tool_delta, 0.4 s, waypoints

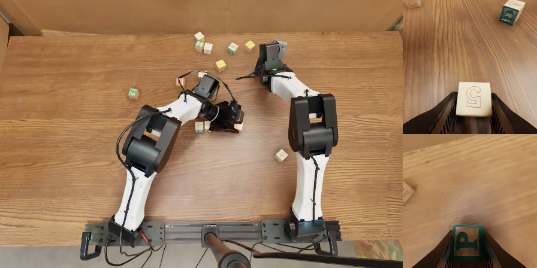R 263 870 578, 24 71 67, 94 0 -34, 29. L 127 872 328, 80 57 -19, -23 0 -97, 30. Camera 893, 0 95 32, 100 0 0

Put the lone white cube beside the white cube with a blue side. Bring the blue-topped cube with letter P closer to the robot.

R523499481502505503492 L538493461509502509489
